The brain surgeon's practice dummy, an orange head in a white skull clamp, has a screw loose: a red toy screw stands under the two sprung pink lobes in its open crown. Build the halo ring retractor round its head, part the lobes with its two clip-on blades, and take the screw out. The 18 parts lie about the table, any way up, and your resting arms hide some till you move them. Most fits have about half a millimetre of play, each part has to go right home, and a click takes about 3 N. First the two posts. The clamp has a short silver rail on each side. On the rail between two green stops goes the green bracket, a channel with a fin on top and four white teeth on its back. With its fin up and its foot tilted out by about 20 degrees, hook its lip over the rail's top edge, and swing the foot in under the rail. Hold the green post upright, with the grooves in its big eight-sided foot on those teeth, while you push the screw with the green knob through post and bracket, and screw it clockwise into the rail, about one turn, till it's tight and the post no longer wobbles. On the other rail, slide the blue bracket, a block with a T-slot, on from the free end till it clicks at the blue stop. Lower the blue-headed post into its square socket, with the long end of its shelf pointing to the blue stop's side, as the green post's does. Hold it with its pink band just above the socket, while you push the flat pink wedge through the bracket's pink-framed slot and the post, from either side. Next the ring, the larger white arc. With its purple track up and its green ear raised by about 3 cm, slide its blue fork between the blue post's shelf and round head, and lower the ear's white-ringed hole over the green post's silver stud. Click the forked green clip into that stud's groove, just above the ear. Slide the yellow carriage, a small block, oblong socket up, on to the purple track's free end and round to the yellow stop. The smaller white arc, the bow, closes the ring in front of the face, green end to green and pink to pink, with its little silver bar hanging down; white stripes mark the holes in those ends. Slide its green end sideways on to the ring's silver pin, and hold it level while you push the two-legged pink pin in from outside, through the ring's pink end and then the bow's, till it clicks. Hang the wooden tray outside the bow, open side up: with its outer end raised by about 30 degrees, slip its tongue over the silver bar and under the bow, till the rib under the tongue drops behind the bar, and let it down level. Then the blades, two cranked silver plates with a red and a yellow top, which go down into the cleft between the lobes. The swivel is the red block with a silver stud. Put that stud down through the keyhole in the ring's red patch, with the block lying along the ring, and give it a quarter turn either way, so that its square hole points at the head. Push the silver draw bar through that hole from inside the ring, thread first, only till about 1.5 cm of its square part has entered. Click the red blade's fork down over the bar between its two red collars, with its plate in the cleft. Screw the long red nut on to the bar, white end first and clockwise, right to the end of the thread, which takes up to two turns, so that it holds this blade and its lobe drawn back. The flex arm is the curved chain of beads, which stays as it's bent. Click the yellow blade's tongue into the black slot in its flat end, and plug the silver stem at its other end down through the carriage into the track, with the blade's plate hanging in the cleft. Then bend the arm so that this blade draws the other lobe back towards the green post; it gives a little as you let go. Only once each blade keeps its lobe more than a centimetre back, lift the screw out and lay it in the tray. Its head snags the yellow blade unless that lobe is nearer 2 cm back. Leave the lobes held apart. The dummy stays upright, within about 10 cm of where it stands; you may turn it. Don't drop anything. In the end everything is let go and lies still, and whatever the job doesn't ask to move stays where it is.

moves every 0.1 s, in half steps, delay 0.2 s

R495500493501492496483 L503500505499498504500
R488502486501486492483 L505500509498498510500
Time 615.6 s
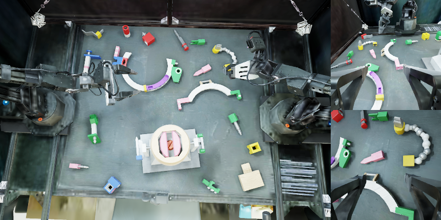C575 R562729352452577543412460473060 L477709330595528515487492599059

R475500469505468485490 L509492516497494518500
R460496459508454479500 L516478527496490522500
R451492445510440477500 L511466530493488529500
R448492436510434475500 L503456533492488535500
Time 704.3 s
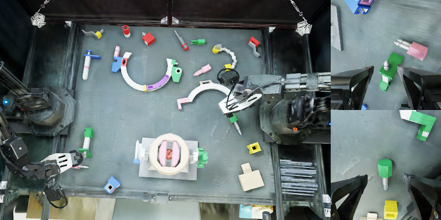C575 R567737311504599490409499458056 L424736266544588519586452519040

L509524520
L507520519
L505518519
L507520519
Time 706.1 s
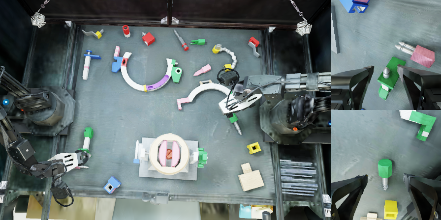C575 R567737311504599490409499458056 L426741267544587519586452519040

L500504510
L500504512
L500504512
L500504510
L500504512
L500504510
L500504510
L500504510
L500504510
L500504510
L500504512
L501504508
L501504508
L501504508
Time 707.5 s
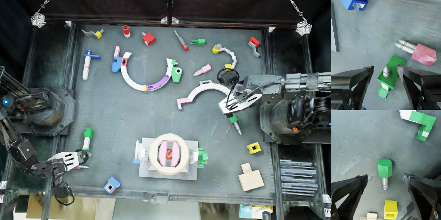C575 R567737311504599490409499458056 L426742268544587520586452519040

L501504508
L500504510
L500506512
L500504510
L501502508
L501502506
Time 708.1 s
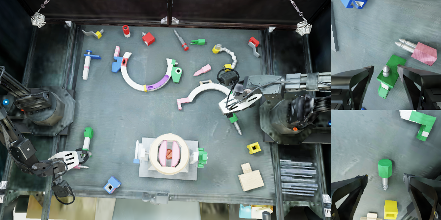C575 R567737311504599490409499458056 L426742269544587520586452519040

L502500502
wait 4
L500500502500498500460
L500500502500500500460
L500500500500500500474
L500500500500500500489
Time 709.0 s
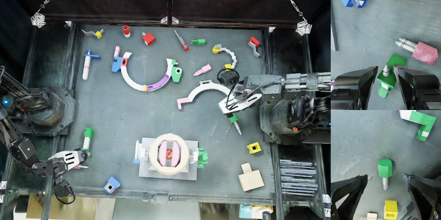C575 R567737311504599490409499458056 L426742269544587521586452519019

L500500500500500500489
L500500500500500500489
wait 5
R498506500
R498512500
R500516498
R502520498
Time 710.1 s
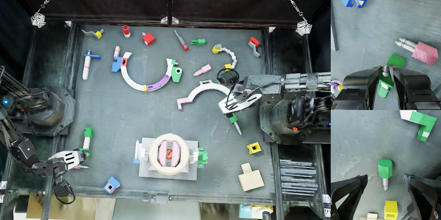C575 R566738311503599490409499458056 L426742269544587521586452519012

R505520497
R503520496
R505520497
R503520496
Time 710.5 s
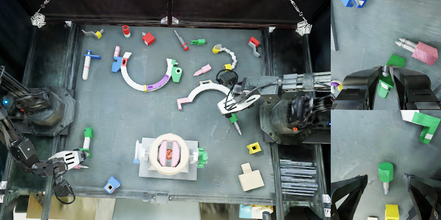C575 R566741311503600491409499459056 L426742269544587521586452519012

R505520497
R505516497
R505516497
R505516495
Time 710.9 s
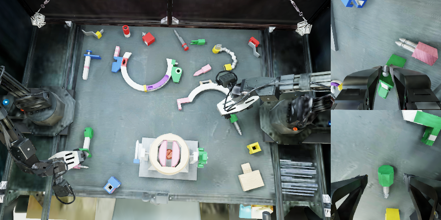C575 R566743311503600491409499459056 L426742269544587521586452519012

R505518495
R505516495
R505518495
R505518493
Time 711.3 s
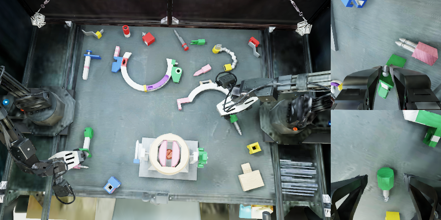C575 R566746311503600491409499459056 L426742269544587521586452519012

R505520493
R505516493
R505510495
R505506495
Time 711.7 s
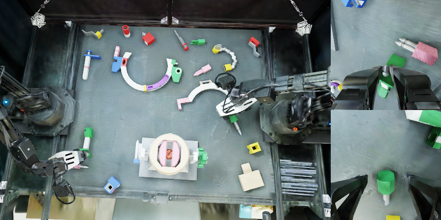C575 R566749311503600491409499459056 L426742269544587521586452519012

R505502495
R505502495
R505502495
R505502495
R505502495
R505502495
R505502497
hold
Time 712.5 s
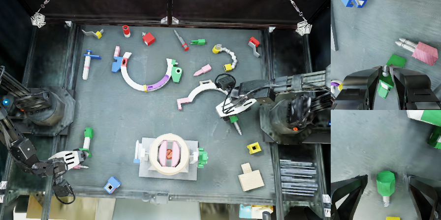C575 R567749310503599491409499459056 L426742269544587521586452519012

hold
hold
hold
R500500500502500500460
R500500500500502500460
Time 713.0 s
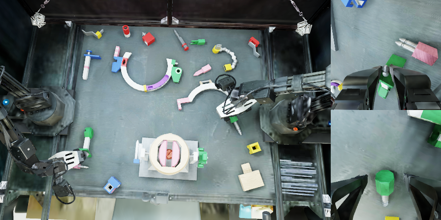C575 R567749310504599491409500458056 L426742269544587521586452519012

R498500500500502500460
R500500502500502500473
R500498502500502500473
R500498502500502500473
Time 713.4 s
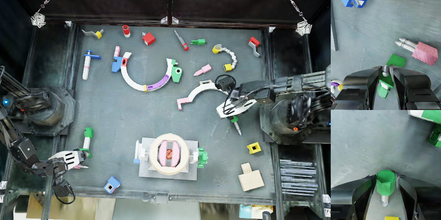C575 R567749310504599491409500458028 L426742269544587521586452519012

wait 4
R500494502 L500496500
R498488502 L500490500
R495458503 L487460494
R495432505 L472432483
R497432493494512497490 L493412468497498504490
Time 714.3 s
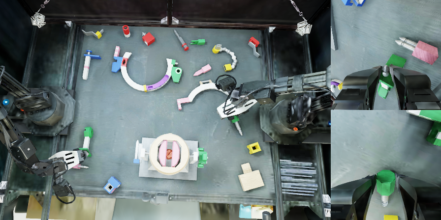C575 R568748310505599490409501458028 L426742270543587522586453520012

R506448479487524492490 L519410459496496510490
R516472452474540483490 L569406467493492515490
R524486431466550476490 L602400475491488519490
R526490419461556469490 L621396492487488518490
